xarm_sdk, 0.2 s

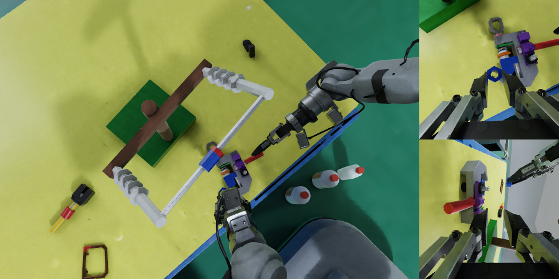R 475 -93 80, 8 96 -26, 2 26 97, 25. L 450 49 90, 46 -19 -87, -39 -92 0, 21. Camera 463 91 957, 14 -13 -98, -67 -74 0
right.set_servo_cartesian([475.0, -93.2, 79.8, 105.0, 0.3, 175.3])
right.set_gripper_position(215)
left.set_servo_cartesian([450.2, 49.3, 90.3, -179.9, -29.9, -23.1])
left.set_gripper_position(174)

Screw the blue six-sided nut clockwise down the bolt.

right.set_gripper_position(218)
left.set_servo_cartesian([449.9, 14.3, 98.0, -180.0, -30.3, -24.5])
left.set_gripper_position(0)
